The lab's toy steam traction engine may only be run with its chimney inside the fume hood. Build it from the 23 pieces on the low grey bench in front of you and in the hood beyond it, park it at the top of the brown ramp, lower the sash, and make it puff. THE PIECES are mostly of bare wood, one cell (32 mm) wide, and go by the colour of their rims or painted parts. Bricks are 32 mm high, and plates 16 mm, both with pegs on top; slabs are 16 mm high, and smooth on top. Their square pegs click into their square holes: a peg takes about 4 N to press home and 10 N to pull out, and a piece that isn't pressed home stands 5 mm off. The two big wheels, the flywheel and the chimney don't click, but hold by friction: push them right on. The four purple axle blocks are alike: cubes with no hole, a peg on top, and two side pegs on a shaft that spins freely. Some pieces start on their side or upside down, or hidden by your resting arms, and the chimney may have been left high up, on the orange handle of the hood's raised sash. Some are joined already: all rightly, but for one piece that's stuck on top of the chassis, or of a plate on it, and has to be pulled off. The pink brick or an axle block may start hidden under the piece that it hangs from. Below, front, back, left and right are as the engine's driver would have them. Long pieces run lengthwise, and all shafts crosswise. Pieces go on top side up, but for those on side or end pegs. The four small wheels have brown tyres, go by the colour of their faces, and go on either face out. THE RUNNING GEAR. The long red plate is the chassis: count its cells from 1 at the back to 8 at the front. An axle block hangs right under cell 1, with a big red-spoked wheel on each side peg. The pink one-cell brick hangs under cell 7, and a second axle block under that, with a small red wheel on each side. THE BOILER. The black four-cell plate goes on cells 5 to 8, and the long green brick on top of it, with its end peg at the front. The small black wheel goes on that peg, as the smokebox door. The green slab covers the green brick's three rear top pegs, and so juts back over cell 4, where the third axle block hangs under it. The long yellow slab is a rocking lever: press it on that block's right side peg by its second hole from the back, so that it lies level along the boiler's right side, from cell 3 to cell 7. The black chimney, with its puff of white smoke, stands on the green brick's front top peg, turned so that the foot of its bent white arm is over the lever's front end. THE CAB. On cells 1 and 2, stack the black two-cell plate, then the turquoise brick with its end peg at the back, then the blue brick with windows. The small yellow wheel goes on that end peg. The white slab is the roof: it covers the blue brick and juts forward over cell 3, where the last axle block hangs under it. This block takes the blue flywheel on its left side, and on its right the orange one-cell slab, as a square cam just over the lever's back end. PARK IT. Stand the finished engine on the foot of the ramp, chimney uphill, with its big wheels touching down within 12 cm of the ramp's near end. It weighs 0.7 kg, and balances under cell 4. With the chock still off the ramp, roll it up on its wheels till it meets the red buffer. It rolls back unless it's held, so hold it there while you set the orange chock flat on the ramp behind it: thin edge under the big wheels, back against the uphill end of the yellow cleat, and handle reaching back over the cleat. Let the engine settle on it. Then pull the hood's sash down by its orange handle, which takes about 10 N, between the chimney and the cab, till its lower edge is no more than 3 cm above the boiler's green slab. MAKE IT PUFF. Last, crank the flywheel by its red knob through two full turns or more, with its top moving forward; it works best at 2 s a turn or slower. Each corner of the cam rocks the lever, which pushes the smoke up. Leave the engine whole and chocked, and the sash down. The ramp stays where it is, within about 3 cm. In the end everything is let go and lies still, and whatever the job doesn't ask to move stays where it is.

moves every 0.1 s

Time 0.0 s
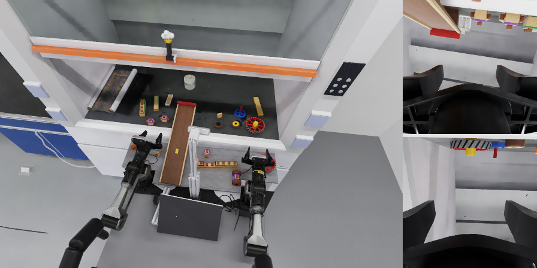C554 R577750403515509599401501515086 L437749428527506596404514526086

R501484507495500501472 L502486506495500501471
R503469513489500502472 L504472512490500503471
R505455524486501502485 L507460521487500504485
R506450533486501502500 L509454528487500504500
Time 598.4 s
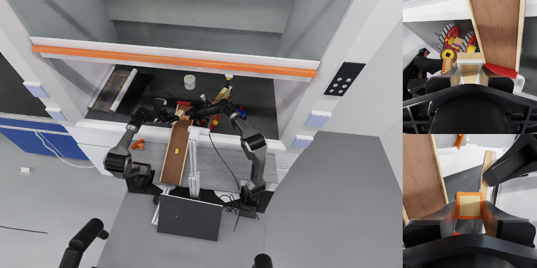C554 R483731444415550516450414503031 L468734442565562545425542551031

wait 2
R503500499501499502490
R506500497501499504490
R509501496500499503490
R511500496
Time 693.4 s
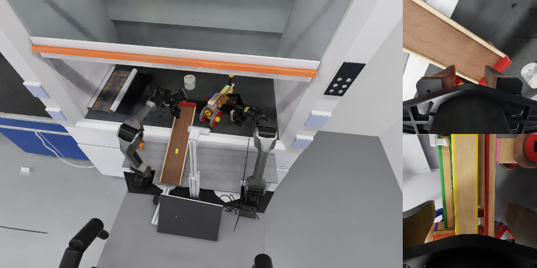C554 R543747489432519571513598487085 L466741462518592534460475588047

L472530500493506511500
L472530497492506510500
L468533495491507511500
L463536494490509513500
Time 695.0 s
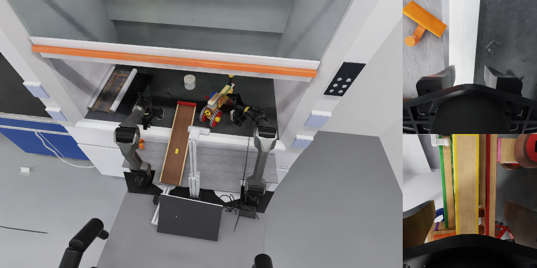C554 R543747489432519571513598487085 L423761454490598517508484598047

L476525453483514505500
L479524451483514504500
L484524450483513503500
L488525452484512502500
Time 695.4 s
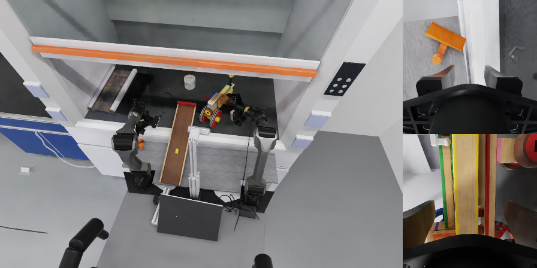C554 R543747489432519571513598487085 L417764443488598514524490597047

L491524455485510502500
L493523459485508501500
L495521467486506501500
L497523473486503500500
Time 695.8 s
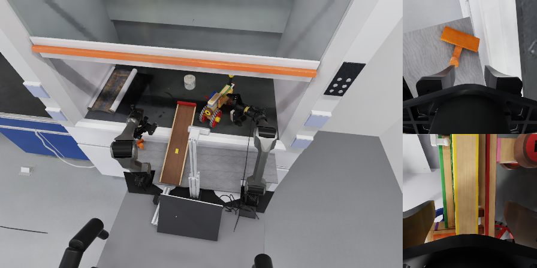C554 R543747489432519571513598487085 L415766435487598513534492594047

L498526477486502500500
L498527478486501500500
L498526478487500500500
L498525478487500500500
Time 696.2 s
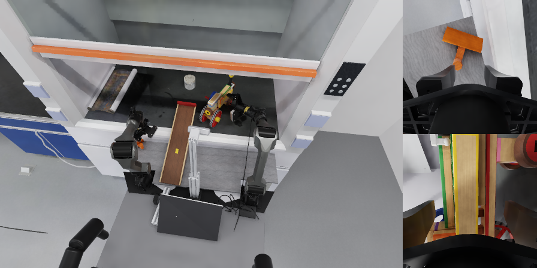C554 R543747489432519571513598487085 L414769434487598513536492593047

L499525479487500499500
L499525478486500499500
L499523479486499499500
L500520480486499499500
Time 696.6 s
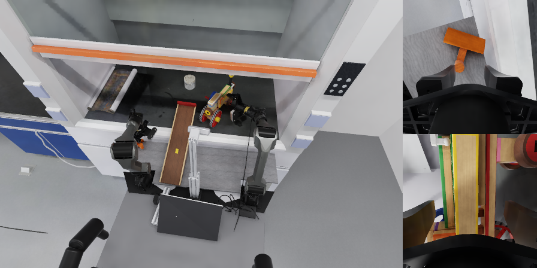C554 R543747489432519571513598487085 L413771433487598514537492592047

L501518480486499499500
L501518480486499499500
L501518480486499499500
L501518480486499499500
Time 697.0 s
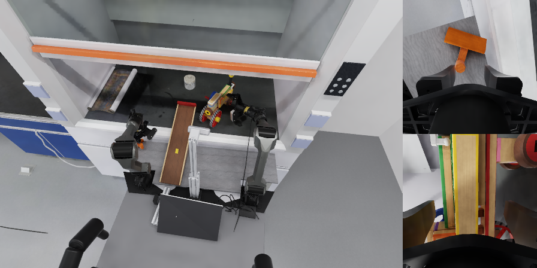C554 R543747489432519571513598487085 L413772433487598512537494593047

L501515483488499499500
L501511487491499500500
L501506491494499500500
L501503495497499500500
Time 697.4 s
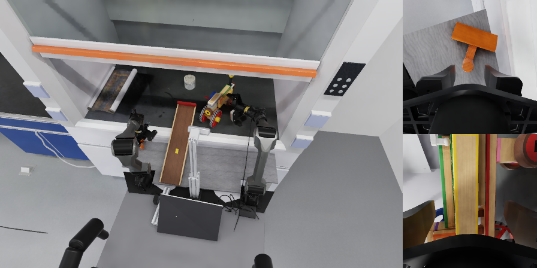C554 R543747489432519571513598487085 L413775429487599504537501593047

L500501497
hold
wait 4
R498501505 L499505500
R497502509 L498510501500499500500
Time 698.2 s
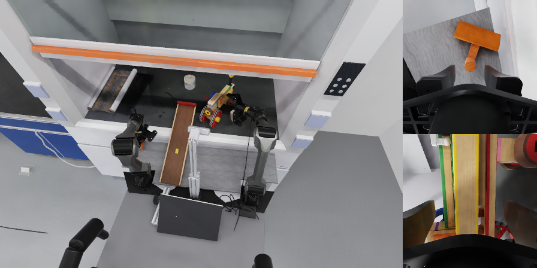C554 R543746489432518571513598487085 L413776428487599502536503593047

R494501513 L498515502
R492503515 L497517504
R492506516 L497516505
R493506515498502501500 L497515505
